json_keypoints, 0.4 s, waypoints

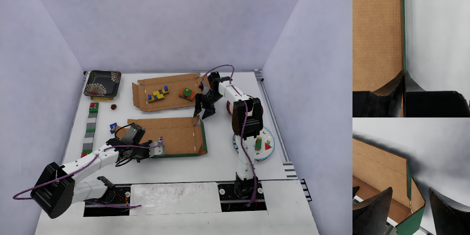R 389 -140 55, -2 50 -86, 3 -86 -50, 54. L 169 109 46, 9 -63 -77, -100 -2 -10, 2. Camera -158 4 953, 51 -2 -86, -3 -100 1
{"right": {"points": [391.1, -200.9, 159.0, 387.7, -108.6, 74.0, 390.1, -172.4, 36.8]}, "left": {"points": [158.7, 184.5, 138.4, 157.9, 108.7, 44.7, 180.3, 109.2, 46.9]}}

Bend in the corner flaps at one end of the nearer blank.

{"right": {"points": [392.3, -194.1, 148.3, 386.9, -102.2, 62.8, 388.1, -166.7, 25.7]}, "left": {"points": [158.7, 184.5, 138.4, 159.2, 108.8, 44.8, 179.1, 109.2, 46.8]}}
